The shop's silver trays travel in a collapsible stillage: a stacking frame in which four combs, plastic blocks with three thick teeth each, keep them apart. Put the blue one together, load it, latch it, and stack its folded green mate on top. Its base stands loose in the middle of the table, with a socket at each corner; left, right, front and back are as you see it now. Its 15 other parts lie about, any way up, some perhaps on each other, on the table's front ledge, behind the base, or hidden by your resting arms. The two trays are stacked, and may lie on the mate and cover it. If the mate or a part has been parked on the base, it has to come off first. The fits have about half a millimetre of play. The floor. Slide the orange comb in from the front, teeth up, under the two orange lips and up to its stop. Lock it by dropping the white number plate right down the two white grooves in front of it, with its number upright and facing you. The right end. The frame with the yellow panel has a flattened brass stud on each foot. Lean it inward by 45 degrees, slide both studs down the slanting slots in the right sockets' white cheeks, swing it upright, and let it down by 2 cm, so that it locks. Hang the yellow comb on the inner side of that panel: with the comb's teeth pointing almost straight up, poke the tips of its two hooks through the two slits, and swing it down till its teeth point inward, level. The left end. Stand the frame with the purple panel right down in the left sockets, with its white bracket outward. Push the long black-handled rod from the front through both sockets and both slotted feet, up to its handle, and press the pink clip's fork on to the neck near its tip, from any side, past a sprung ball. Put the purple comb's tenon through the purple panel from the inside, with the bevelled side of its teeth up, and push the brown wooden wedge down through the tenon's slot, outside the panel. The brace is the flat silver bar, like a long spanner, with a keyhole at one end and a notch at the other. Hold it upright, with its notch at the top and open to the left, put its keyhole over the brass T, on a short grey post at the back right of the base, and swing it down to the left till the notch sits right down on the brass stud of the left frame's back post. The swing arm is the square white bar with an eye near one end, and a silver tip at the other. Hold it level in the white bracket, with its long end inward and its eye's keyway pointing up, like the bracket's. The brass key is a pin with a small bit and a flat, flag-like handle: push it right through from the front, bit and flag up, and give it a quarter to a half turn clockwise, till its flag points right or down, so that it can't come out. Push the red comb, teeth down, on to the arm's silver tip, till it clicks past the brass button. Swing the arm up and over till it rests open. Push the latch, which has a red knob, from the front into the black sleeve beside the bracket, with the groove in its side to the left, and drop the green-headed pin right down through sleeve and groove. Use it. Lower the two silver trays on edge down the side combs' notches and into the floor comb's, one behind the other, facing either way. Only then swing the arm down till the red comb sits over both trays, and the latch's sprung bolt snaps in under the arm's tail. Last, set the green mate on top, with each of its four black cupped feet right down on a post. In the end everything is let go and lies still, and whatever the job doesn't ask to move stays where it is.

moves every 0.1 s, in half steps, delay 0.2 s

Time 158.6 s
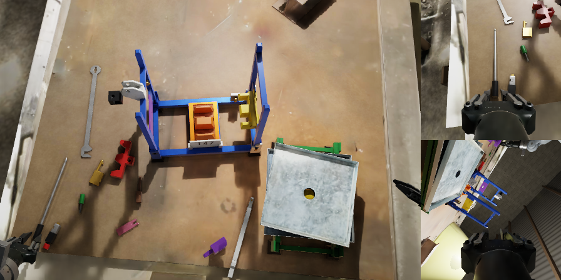C571 R606722298415495552473418449027e653663194 L381785276500587550596514477026e391679158

L497514506
L497512506e478478523
L498506502e480474518
L496504496
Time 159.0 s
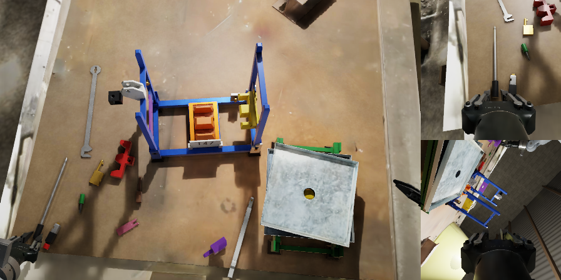C571 R606722298415495552473418449027e653663194 L381787277500587549596514477026e389678160

L498502496
hold
hold
L498500498500500500474
L498500498500500500474
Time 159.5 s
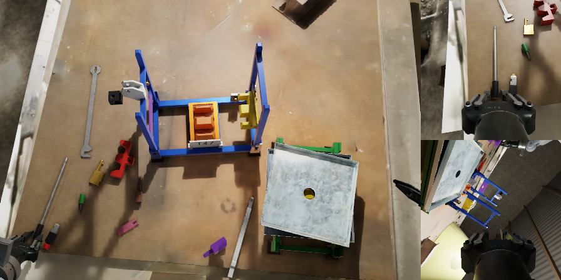C571 R606722298415495552473418449027e653663194 L381787277499587549596514476026e387675162

L498500498500500500484
L498500500500500500484
L496500500500500500484
hold
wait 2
